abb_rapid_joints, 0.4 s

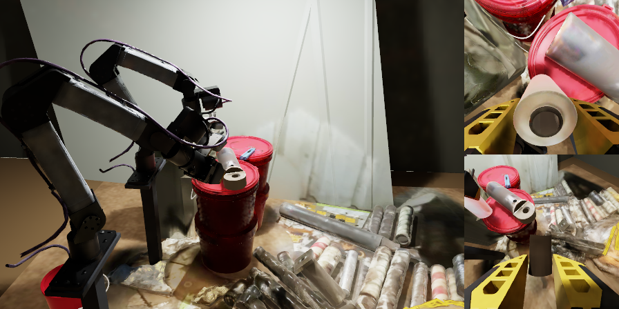R joints 34 73 37 -8 -16 -14, 263 0 129, 43 62 -66, 82 -58 -1, 30. L joints 13 64 39 -55 -7 -34, 182 291 86, 14 16 -98, 73 -68 -1, 61. Camera 385 -867 562, -7 92 -39, 100 8 0
T_ROB_R: MoveAbsJ [33.7,73.0,37.4,-7.6,-16.0,-14.0], vmax, fine, tool0;
T_ROB_R: g_MoveTo 30.2;
T_ROB_L: MoveAbsJ [12.7,64.0,39.0,-55.4,-7.3,-33.7], vmax, fine, tool0;
T_ROB_L: g_MoveTo 61.4;

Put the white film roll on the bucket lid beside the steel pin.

T_ROB_R: g_MoveTo 26.8;
T_ROB_L: MoveAbsJ [12.3,63.2,39.9,-54.7,-9.0,-37.0], vmax, fine, tool0;
T_ROB_L: g_MoveTo 54.4;
